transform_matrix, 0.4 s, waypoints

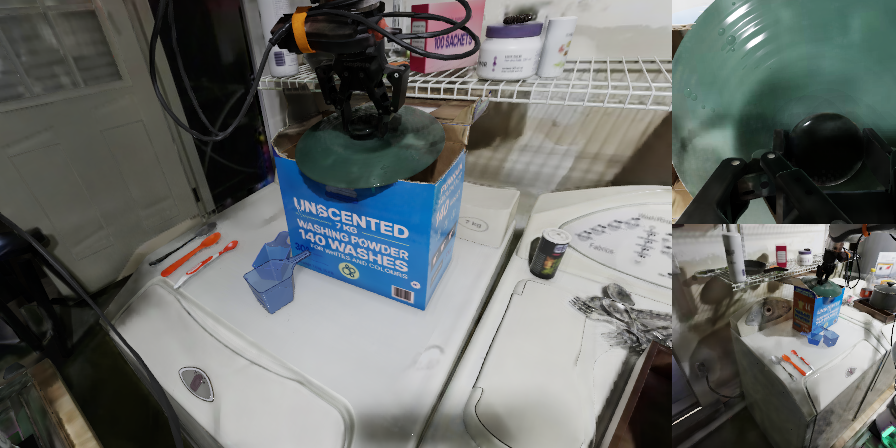R 622 -188 285, 19 4 -98, -10 99 2, 56. Camera 189 -485 453, 63 55 -55, 62 -78 -8
matrix: -0.976 -0.103 0.190 0.622 -0.097 0.994 0.044 -0.188 -0.194 0.025 -0.981 0.285; gripper: 0.056

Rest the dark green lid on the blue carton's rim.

matrix: -0.970 -0.118 0.214 0.626 -0.115 0.993 0.028 -0.190 -0.216 0.003 -0.976 0.286; gripper: 0.083
